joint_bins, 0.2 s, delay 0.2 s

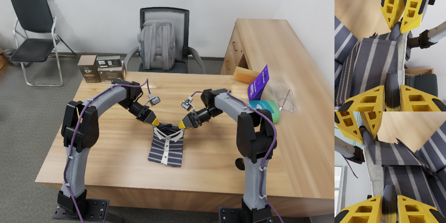R joints 17 127 99 -71 -68 -28, 336 -62 135, -34 87 -36, 41 -21 -89, 11. L joints -20 130 108 -79 66 30, 337 49 151, -38 -83 -41, -44 -22 87, 12. Camera -72 -22 818, 58 3 -81, 6 -100 0

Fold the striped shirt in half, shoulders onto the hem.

126 145 146 133 131 123 0 130 146 147 134 125 130 0
